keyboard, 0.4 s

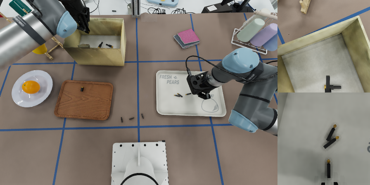R 312 610 197, 1 100 0, -23 1 97, 17. L -273 481 493, 0 100 0, 40 0 92, 10. Camera 648, 0 95 30, 100 0 0

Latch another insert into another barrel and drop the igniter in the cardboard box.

L> a1 r8 s8 q1 z15
